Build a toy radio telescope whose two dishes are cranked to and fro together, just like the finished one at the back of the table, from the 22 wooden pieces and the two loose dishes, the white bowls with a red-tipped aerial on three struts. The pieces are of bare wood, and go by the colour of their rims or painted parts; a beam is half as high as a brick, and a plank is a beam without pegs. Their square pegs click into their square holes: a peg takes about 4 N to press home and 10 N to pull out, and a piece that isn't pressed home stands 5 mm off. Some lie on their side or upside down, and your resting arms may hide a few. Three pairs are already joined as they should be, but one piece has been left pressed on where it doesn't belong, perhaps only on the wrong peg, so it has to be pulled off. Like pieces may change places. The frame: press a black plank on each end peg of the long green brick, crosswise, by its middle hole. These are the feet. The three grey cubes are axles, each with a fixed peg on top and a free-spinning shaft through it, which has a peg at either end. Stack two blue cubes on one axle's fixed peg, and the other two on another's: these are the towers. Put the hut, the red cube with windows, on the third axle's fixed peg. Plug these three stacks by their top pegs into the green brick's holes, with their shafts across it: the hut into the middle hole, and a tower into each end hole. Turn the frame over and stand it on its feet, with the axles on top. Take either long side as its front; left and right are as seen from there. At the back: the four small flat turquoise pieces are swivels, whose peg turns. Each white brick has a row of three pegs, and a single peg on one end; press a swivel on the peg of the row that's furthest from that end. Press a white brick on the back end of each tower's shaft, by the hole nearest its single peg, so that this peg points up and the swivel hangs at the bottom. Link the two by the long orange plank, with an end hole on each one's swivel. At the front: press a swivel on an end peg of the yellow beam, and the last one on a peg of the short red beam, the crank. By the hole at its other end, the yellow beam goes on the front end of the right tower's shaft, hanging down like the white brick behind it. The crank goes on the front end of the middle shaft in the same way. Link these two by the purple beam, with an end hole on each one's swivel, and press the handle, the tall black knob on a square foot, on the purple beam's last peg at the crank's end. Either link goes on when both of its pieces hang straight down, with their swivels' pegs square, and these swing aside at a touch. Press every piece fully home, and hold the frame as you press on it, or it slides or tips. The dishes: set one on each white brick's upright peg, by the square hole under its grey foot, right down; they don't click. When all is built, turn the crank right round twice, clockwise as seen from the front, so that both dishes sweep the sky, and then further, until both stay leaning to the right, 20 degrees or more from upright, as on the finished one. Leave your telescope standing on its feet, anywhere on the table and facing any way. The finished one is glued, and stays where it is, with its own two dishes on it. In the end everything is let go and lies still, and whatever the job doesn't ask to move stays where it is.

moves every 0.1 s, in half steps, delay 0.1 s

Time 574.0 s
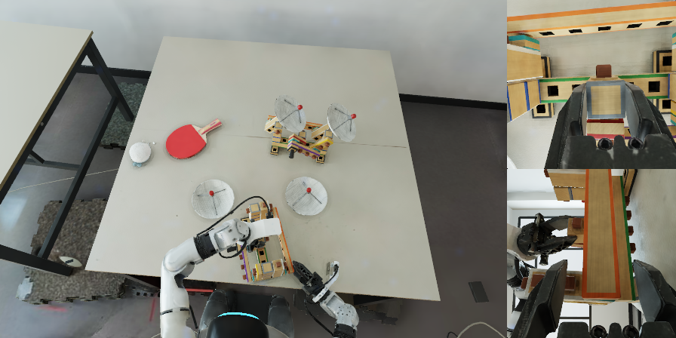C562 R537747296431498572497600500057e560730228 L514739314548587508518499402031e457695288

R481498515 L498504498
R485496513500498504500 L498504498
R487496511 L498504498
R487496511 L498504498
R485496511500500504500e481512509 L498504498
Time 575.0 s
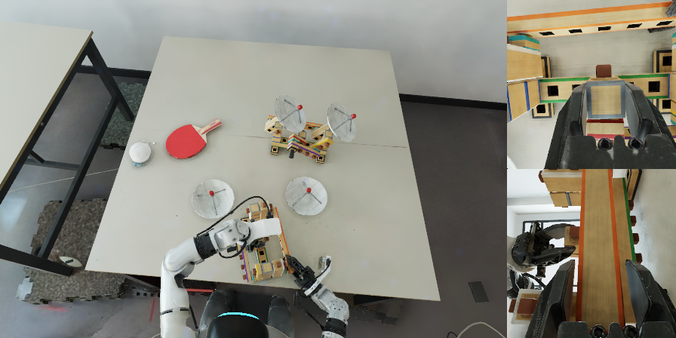C562 R532747301432496573493600499038e556734232 L514739314548587508518499402031e457695288

R496496500502498500469 L498504498
R494496500500496500469 L498504498
R496498500500498502469 L498504498
R496498500 L498504498
R496498498 L498504498
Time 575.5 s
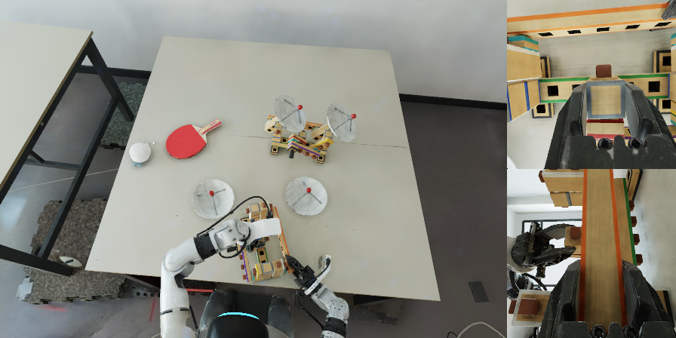C562 R532747301432496573493600499032e556734232 L514739314548587508518499402031e457695288

R496498498 L498504496
L498504498
L498504498
L498504498
L498504496
L498504496
L498504498
L498504498
L498504498
L498504498
L498504498
R496498498 L500502498
R492498497 L504500498500500498490
R488498497500502500490 L506498498
R486498497 L508496497
R490498499 L506498500
R494498498 L506498498
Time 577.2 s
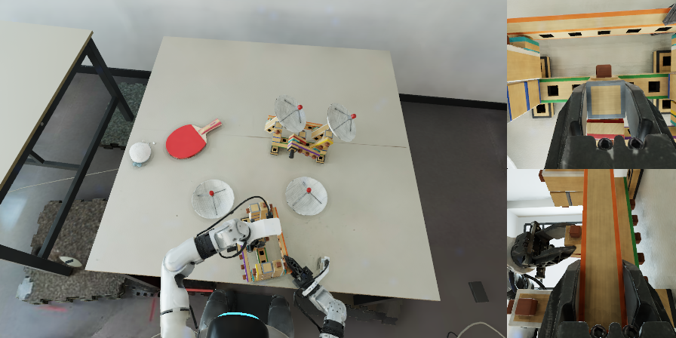C562 R531747300434496575493600499032e554734230 L514739314548587508519499402031e457695288

R494498498 L506498498
R494498498 L506498498
R496500498 L506498498
R496500498 L506498498
R496500498 L506498498
R496500498 L506498498
R496500498 L506498498
R496500498 L506498498
R496500498 L506498500
L506498500
L506498498
R502500502502500500490 L502500498
R508498503502502498490 L498504496498500500490
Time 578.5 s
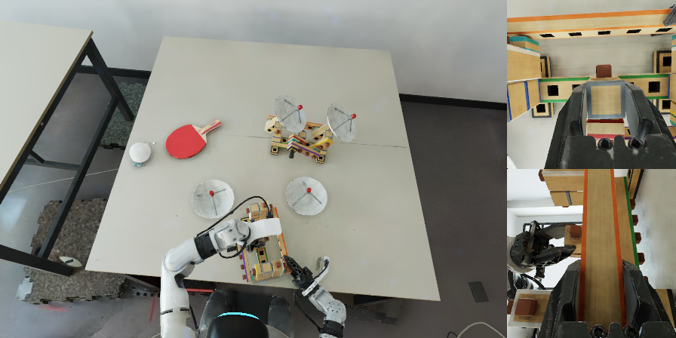C562 R530747300434496575493600499032e554734230 L514739314548587508519499402031e457695288

R506498504 L498504498
R506498504 L498504498
R506498504 L498504498
R504500502 L498504498
R504500502 L498504498
R504498502 L498504498
R504498502 L498504498
R504500502 L498504498
L498504498
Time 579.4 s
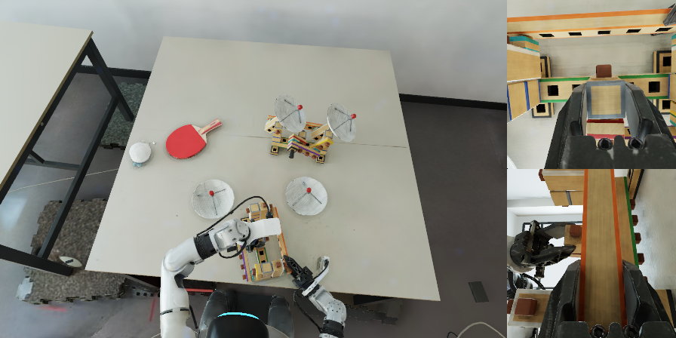C562 R531747300433496575494600500032e554734230 L514739314548587508519499402031e457695288

L498504498
L498504498
L498504498
L498504498
R502500502500500500514 L498504498498498500521
R502500502500500500510 L498504498498498500521
R502500502500500500508 L498504498498498500517
R508510501496504496500 L506492498
R506508502496504496500 L504492500
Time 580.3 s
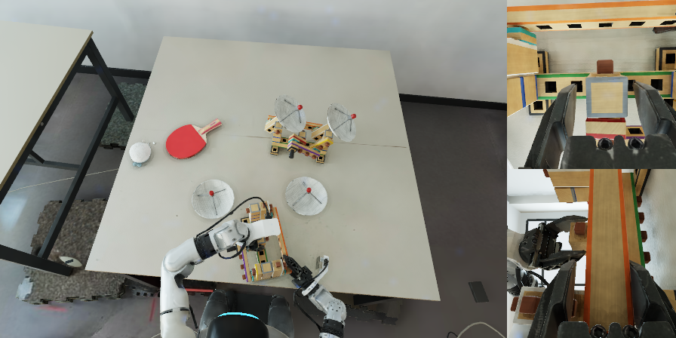C562 R530746300432494573492600501041e554734231 L513741314547588508520499402051e457696287

R506506502 L504492500
R504500502 L504492500
R509502491 L496470498
R515502481 L486446497
R518502477 L466440506502492494500
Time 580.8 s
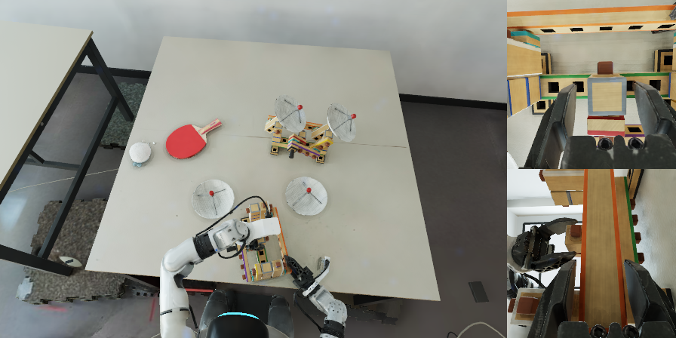C562 R531747300434496575493600500041e554734230 L513737314548587509520499402051e456695287

R517500479 L453446515503486488500
R513502483 L455458519503486488500
R513502483 L454470525505482486500
R513504481 L446480534507478483500
R513504481498498498500 L446482536509478483500
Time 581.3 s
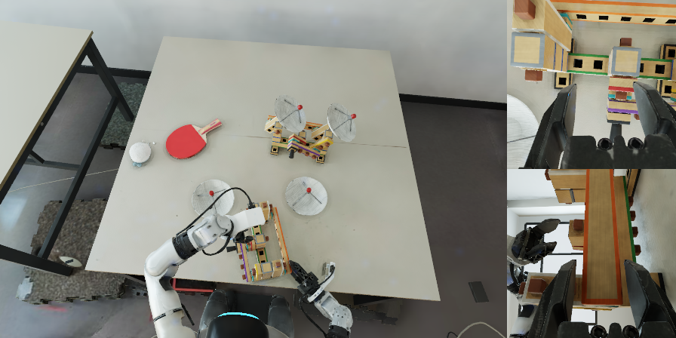C562 R535747296434495575493600500041e556733227 L502727319553583518532500405051e446691285

R511504485 L447488542511476481491
R509502487 L447496546511474481491
R509504489 L453500541511478483494
R505506492 L453496545513478483500
R504504496 L443498550513474481500
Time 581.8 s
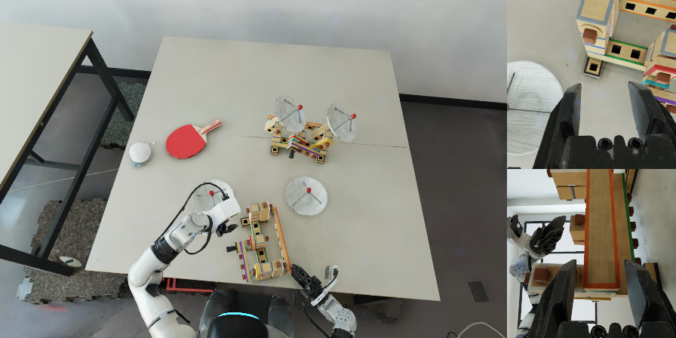C562 R537747293433495574493600500041e558732225 L490726327558574533548501412042e437694279

R502506496 L447498546511476483500
R502506498 L443496550513474485500
R502504498 L439498552515472483500
R502504498 L441500548513474485500
R502504498 L445498546513474485500
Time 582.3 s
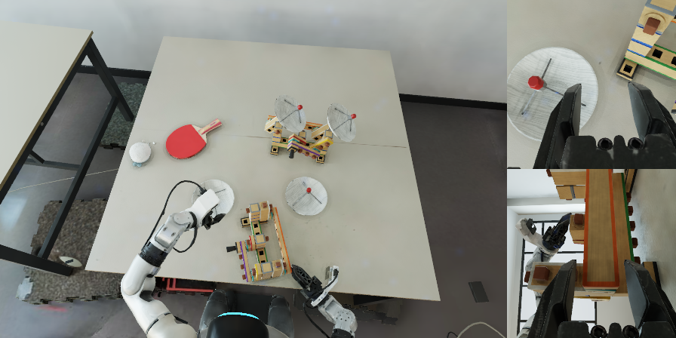C562 R537747293433496574493600500041e558731225 L478727337559564550564500424042e432698275

L447496544511476487500
L447500540509478489500
L456498533509482491500
L470508526506486494500
L483516521504490496500
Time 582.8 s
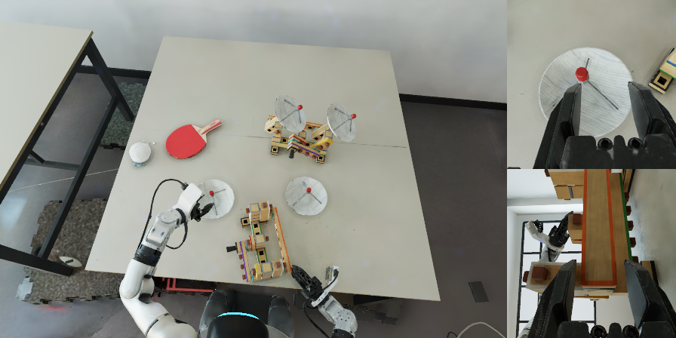C562 R537748293433496574494600499041e558731225 L468727345555555563576498435042e431701274

L487518519504492498500
L487516515502494498500
L489514513
L489516511502496500500
L491514511502496500500
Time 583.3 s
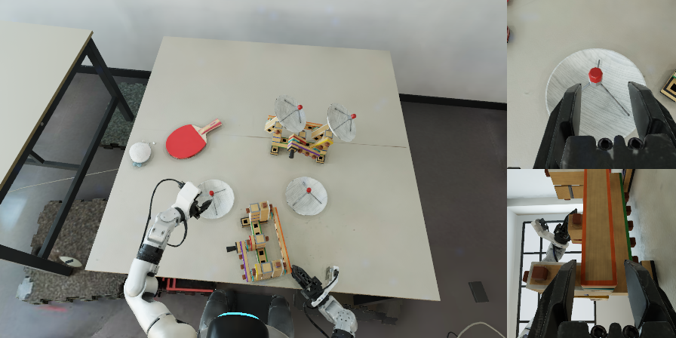C562 R537748293433496574494600499041e558731225 L466730349554552566579497438042e432703275

L493514511
L494512506
L496508502
L498506498
L500504498
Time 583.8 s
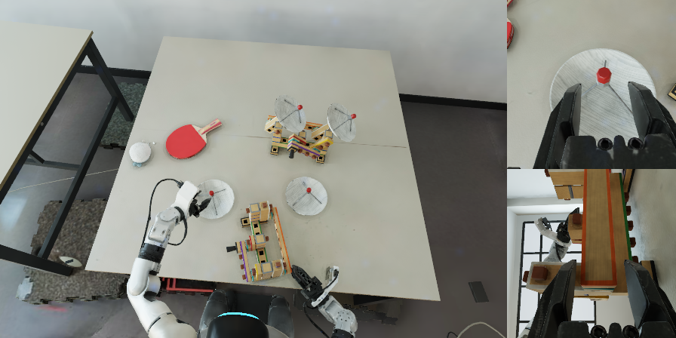C562 R537748293433496574494600499041e558731225 L465731351553551568580497440042e434704275

L500506498
L500506498
L500504498
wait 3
L507514510
L513524517502500498500
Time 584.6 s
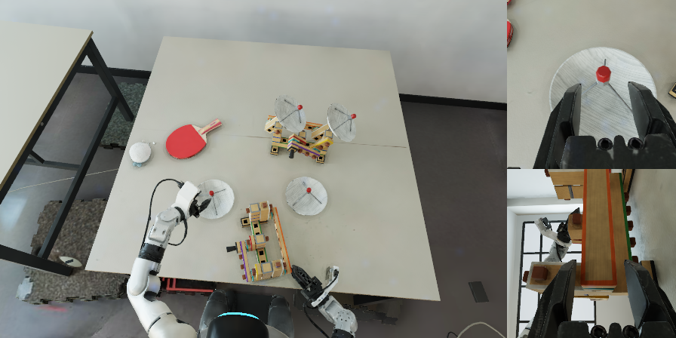C562 R537748293433496574494600499041e558731225 L466732350553551567579497439042e434704275

L509524519
L507520518
L507516516502502502500
L507514516
L507512512
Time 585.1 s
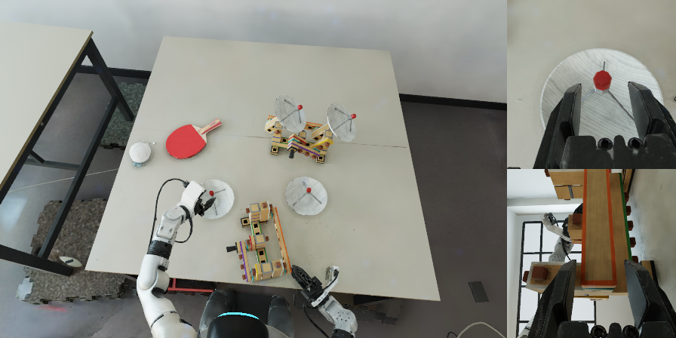C562 R537748293433496574494600499041e558731225 L468737354554550567579497439042e439707278

L503508508
L505508508
L507508510
L507510510
L503508508
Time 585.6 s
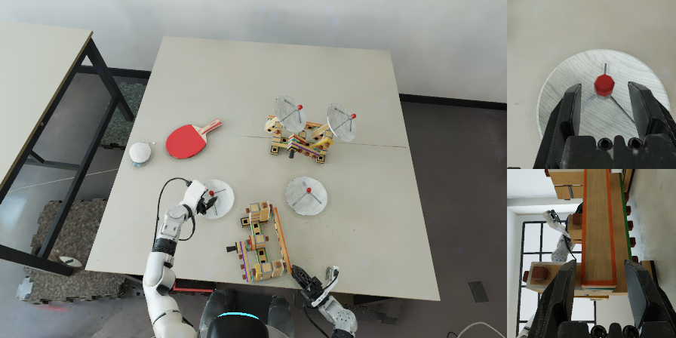C562 R537748293433496574494600499041e558731225 L470740356554550567579497439042e442707280

L500504504502500500460
L502500502502502500460
L504496502502502500472
L500500500500500500483
L502500500500500502483
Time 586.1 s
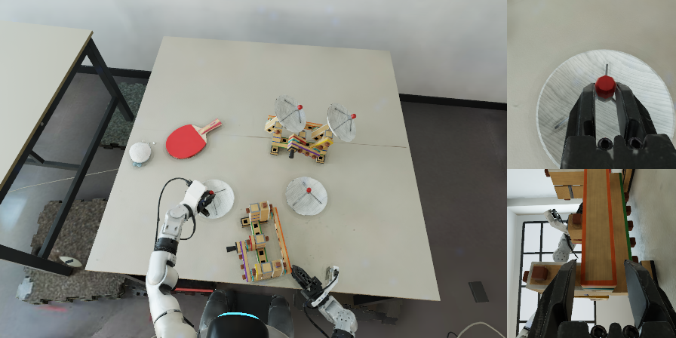C562 R537748293433496574494600499041e558731225 L470740356555549568579498438017e444708281

L502500500500500500483
hold
hold
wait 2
R508490493510500495508 L498470496498502500490
R513480487519502489508 L497440492498504502490
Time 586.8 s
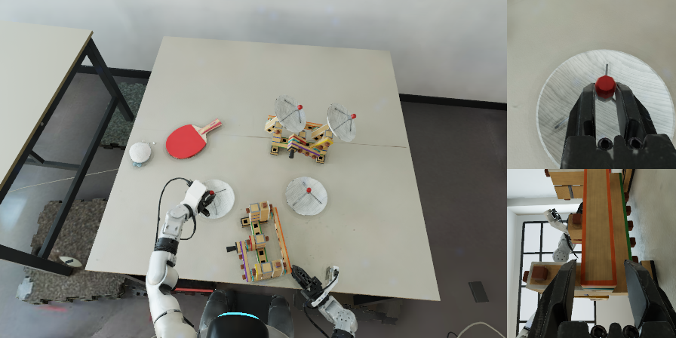C562 R537747292433496574494600500043e558731225 L470740356554550568579498438017e443707281

R509482489517502489505 L505448492
R510482493517502489500 L515448479498514496490
R512482493517502489500 L510438469498518494490
R513482491519502487500 L504420464500522496490
R508484495513502491500 L516444471500518494490
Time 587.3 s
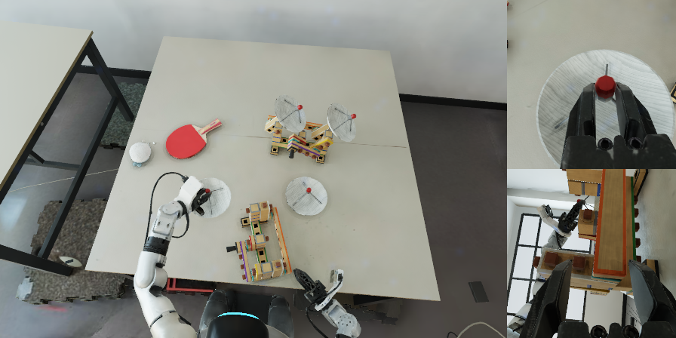C562 R539744289433492574501599511049e559730221 L468728352558552563574499433017e437702279

R508484493513502491500 L520448465500520494490
R511482491515502489500 L523444454500524494490
R513480489519502487500 L524430444500530494490
R510486495513502491500 L523450460500522494490
R510486493513502491500 L527454458500524494490
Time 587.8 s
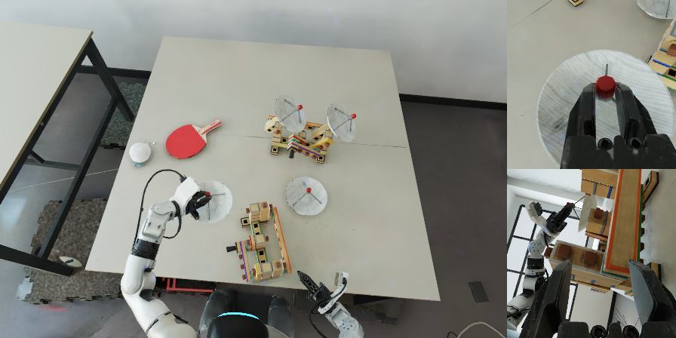C562 R541741287434489574508597522049e559729219 L471717344568552552562497422017e432696276

R511484491515502489500 L531450452500526494490
R513480489519504487500 L534440444502530496490
R513480489521504487500 L542444439500532494490
R513480489521504487500 L548448439500532494490
R513480489519502485500 L550448436500532494490
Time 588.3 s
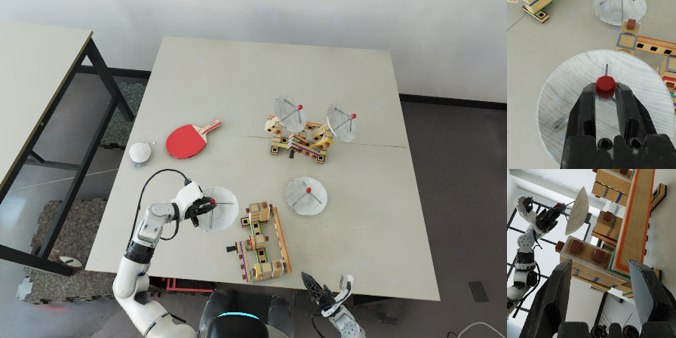C562 R544738285434485574515593533049e559727216 L477708333577552537545496411017e430691274

R510484493513502489500 L533462458500522496490
R510486493513502489500 L535468458500520496490
R511484491515502489500 L545468453500522496490
R513482489517504487500 L558462442500528494490
R511486491513502491500 L541468459500520494490
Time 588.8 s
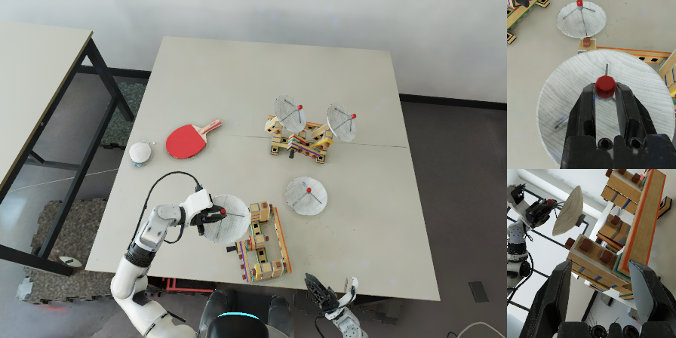C562 R546734283434482573523588542049e560726214 L486701323583551522528495404017e430688274

R509486491513502491500 L543474459498520496490
R511484491515502489500 L551474454498522496490
R515482489519504487500 L564472444498528496490
R511486491513504489500 L543480461498518494490
R511486491513504489500 L546482463500518494490
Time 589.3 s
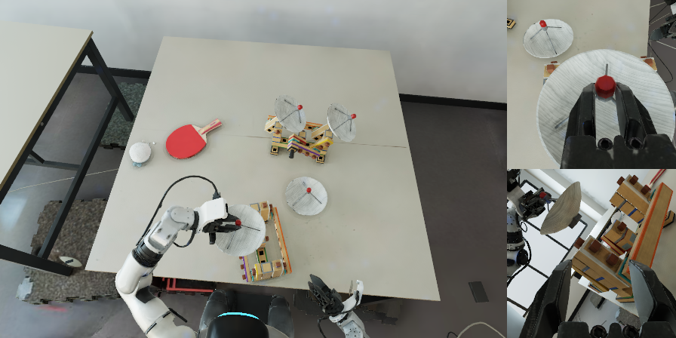C562 R548731281433478571529581551049e560725213 L497696312586551506511494401017e434686277

R511484491515504489500 L553480460500520494490
R513482489519504487500 L567478449500524496490
R509488491513502489500 L544482465500516496490
R509488491513502489500 L546486465498516496490
R511486489513504489500 L556486464498516496490
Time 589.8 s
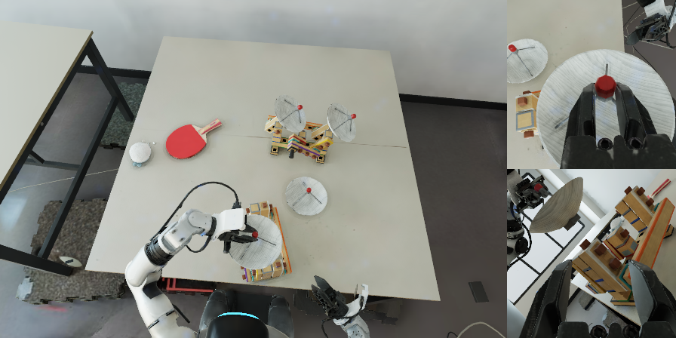C562 R550728279433476570535573559049e560725211 L508694304586550494497494400017e439686281

R513484489515504487500 L565486457498520496490
R511486491513504489500 L546490469498514496490
R509488491513502491500 L535500478498510496490
R509488491513502491500 L531506484498506496490
R509490491511504491500 L531508482498508496490
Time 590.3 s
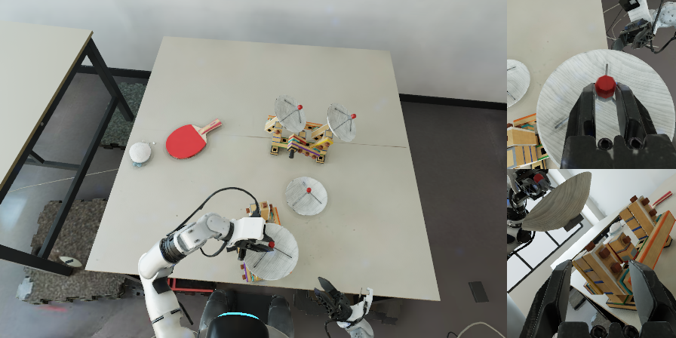C562 R551725277432473568540564565049e560724211 L519693297585550484485493401017e446685284

R512492493509504491500e507488491 L527508484498506496490
R510494493508504493500e507488491 L521506487498506496490
R508492495508502497500 L517504489
R506494498506504500500 L514500493
R504496498 L510502495e510514505
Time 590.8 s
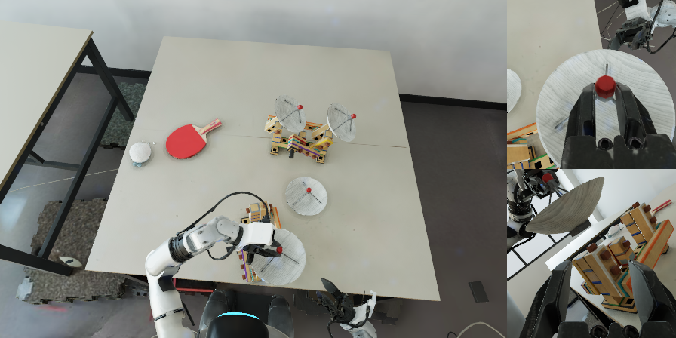C562 R553724276431472567543558569049e560723210 L524695294585550481481493402017e449687286

R504498498 L506504498e508516503
L502502500
L500500502
Re508490497 L502502500
Re510488497 L502500502
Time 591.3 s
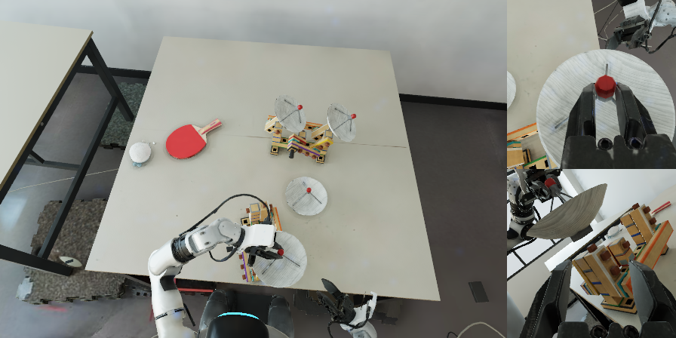C562 R553724275432472567544558569049e560723210 L524698293584550479481492402017e450689286

L502496502
L502494502
L502494502
L502494502
L502494502
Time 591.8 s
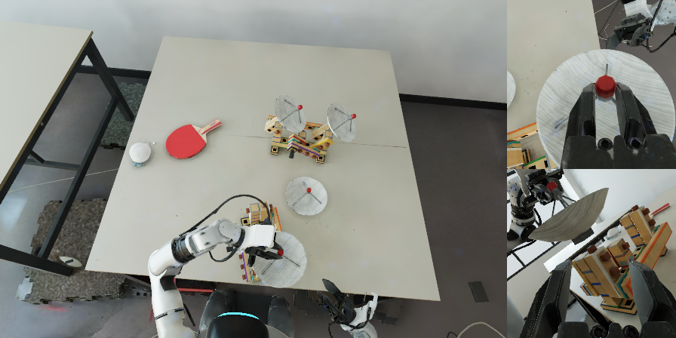C562 R553723275432471568544557569049e561721209 L524698293585549479481492402017e449690286

L502496500
hold
hold
hold
hold
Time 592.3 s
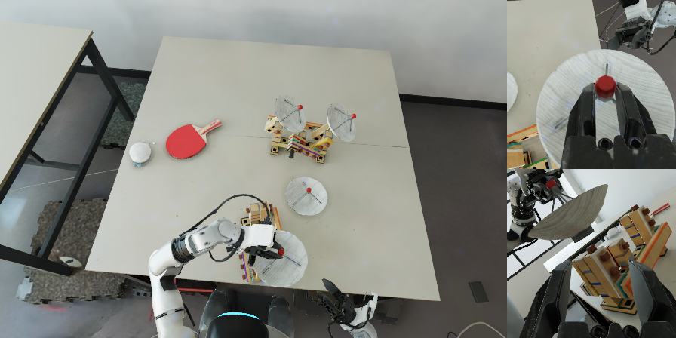C562 R553724275432472568544557569049e561721209 L525698293585548480481493402017e449690286

L502502496502504500490
L502504494504506502490
L502508494504504502490
L500514496
L500512498
L500514500
L500514500
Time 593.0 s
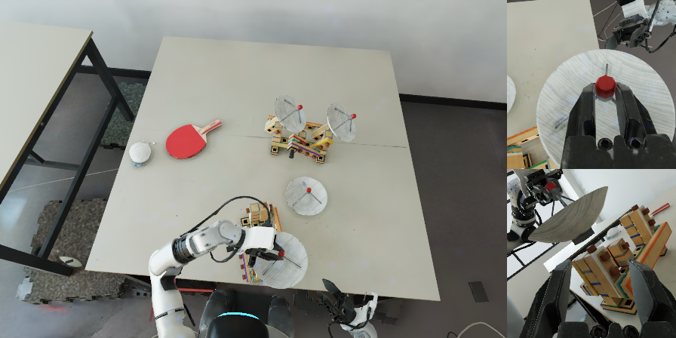C562 R553724275432472568544557569049e561721209 L525699293585548479479494402017e449691286

L500514500
L500510500
L500508500
L500506500
L500506500
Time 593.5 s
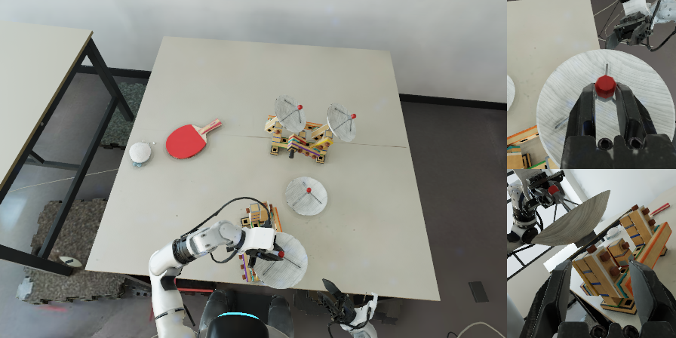C562 R553724275432472568544557569049e561721209 L525700293585548479479494402017e449692286

L500504500
L500504500
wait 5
L500500498
hold
L500502498
L500504500
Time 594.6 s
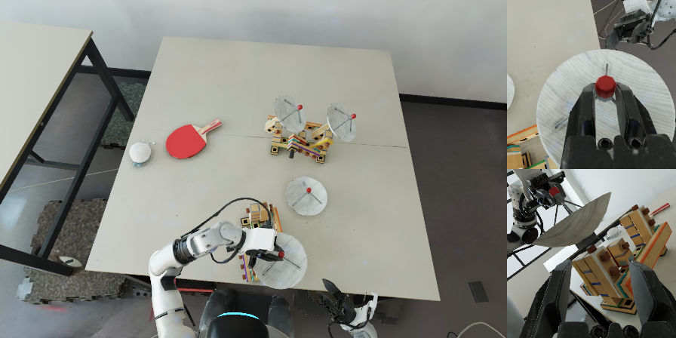C562 R553724275432472568544557569049e561721209 L525701292585549479479494402017e449692286

L500506500
L500506500
L500506500
hold
hold
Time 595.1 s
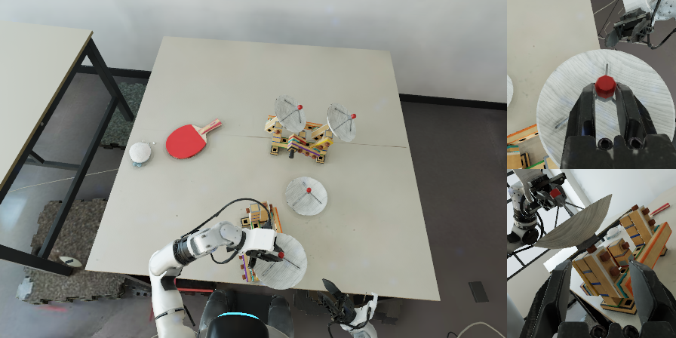C562 R553724275432472568544557569049e561721209 L525702292585549479479494402017e449693286

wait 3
L500504500
L500504500
L500506500
L500504500
L500504500
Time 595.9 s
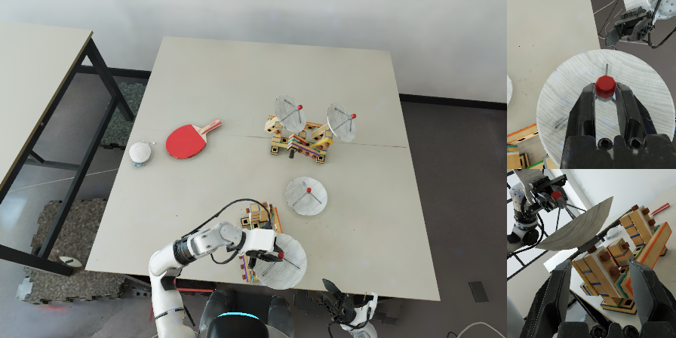C562 R553724275432472568544557569049e561721209 L525703292585549479479494402017e449693286

hold
hold
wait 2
L500506500
L500510500
L500514500
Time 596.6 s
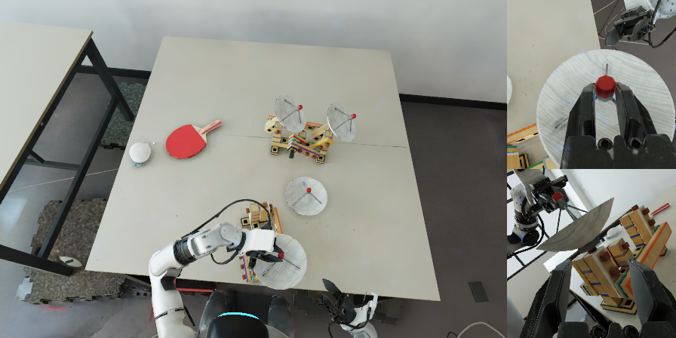C562 R553724275432472568544557569049e561721209 L525703292585549479479494402017e449694286

L500514498
L500508498
hold
hold
hold
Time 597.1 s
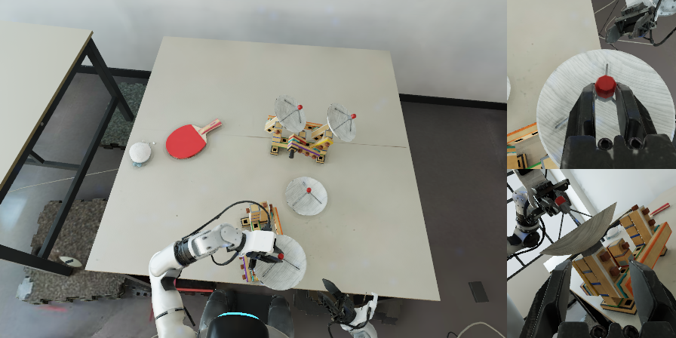C562 R553724275432472568544557569049e561721209 L525705292585549479479495402017e448695286

L500502500500500500514
L500502500500500500509
L500502500500500500507
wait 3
R518490523495504490493 L496492502
R535478544491508483493 L492484503
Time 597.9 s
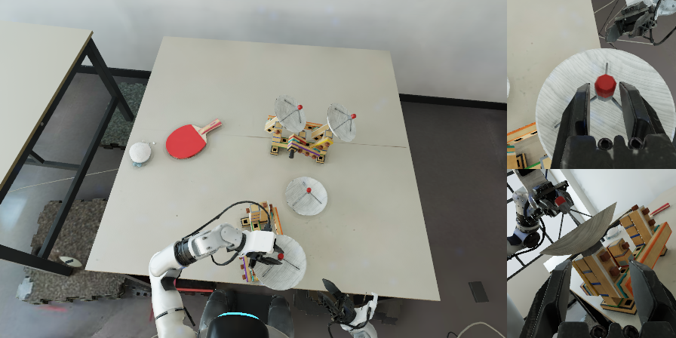C562 R553724276432473568545557568048e562721209 L525705292585549479479494402026e448695285

R550470559491512479495 L488478505
R537480538493512488500 L492482503
R533482542493514486500 L492480503
R534482556491516481500 L490476501
R536478564491514479500 L488474503
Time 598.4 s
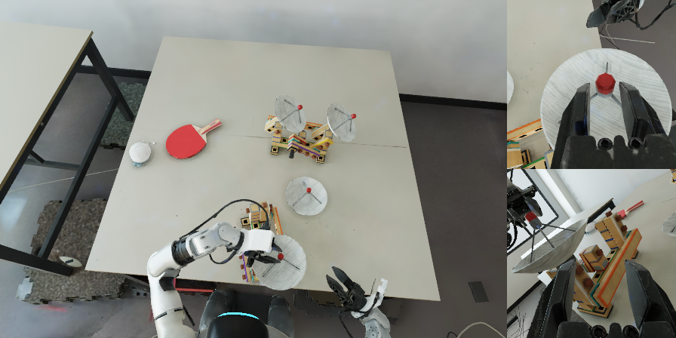C562 R561719286434487574558555561042e568717215 L524703293584549479479495402026e448693285

R537482566488516477500 L488472503
R535486572488518475500 L486470503
R526488562491516479500 L488474503
R520496565488518477500 L488474503
R517500573486518473500 L486472503
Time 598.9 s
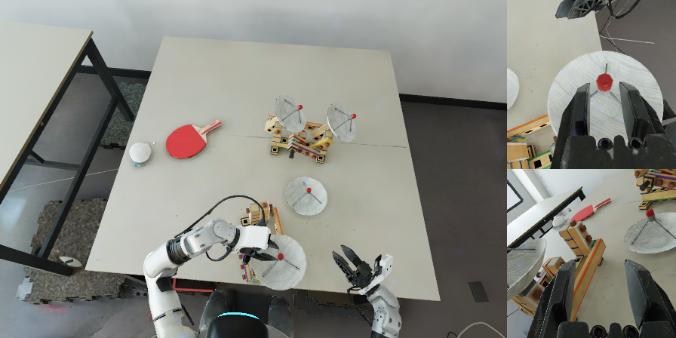C562 R566716301442505581573547550042e574712225 L521698293584549479479495402026e447690285

R514498563488514475500 L488472503
R510508563486516477500 L490480503
R505514570484518475500 L494484500
R502508564488516475500 L494486500
R498518562486516475500 L496490500
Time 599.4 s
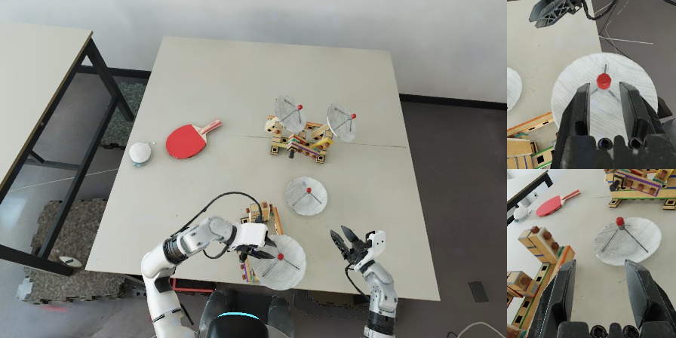C562 R567715316453522586586536537042e577709236 L519695294584549479479495402026e446688285

R495520569486518473500 L498492500
R490516567488516475500 L498492500
R486524565486516473500 L498492500
R483528567486516473500 L498494500
R479526568488516473500 L500494500
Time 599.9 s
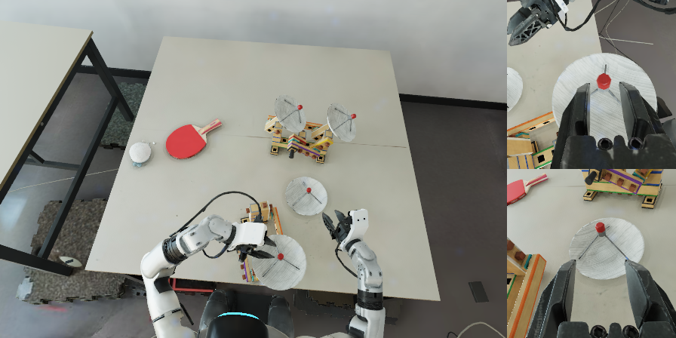C562 R563719330468537587594522525042e574708249 L519694294585549479479495402026e446688284

R478530564488516473500
R478530558490514475500
R479526552493512478500
R483518545495510482500
R492506533497508486500
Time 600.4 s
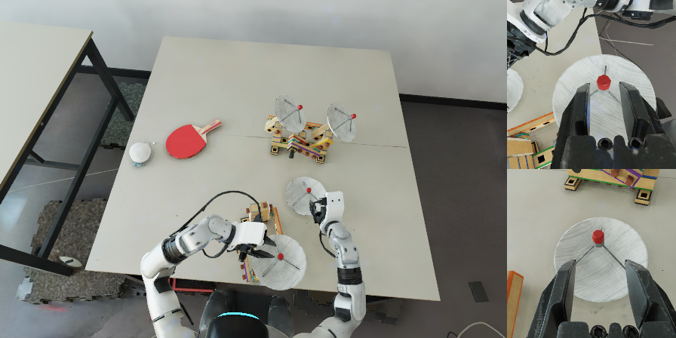C562 R556727343482549586598509515042e567709262 L519694294585549479479495402026e446687284

R494502526499504490500
R494502522502502494500
R492500523504502496500
R492494523506502496500
R491492521506500496500
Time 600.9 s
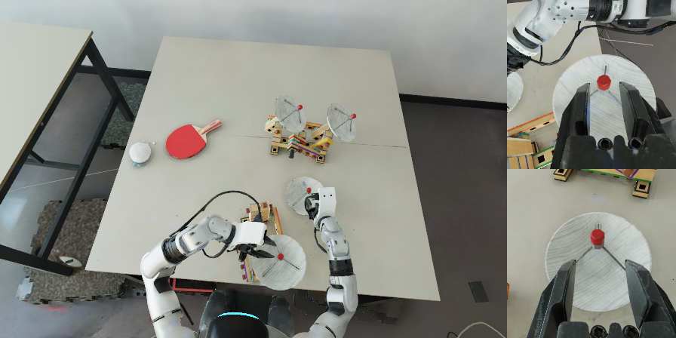C562 R555732347488553584599505511042e563710267 L519694294585549479479495402026e446687284

R491490521506500496500
R491490521506500496500
R487490521506498496500
R491484517506498496500
R493480515506498496500
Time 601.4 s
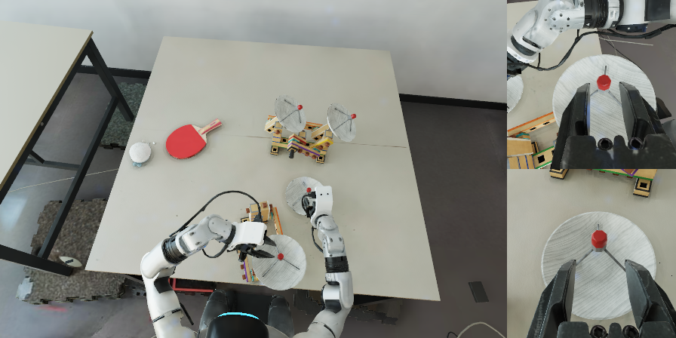C562 R554735349490553584599503510042e561710268 L519694294585549479479495402026e446687284

R493478513506498498500
R493478511506498498500
R491476511506498498500
R491476511506498498500
R493482509
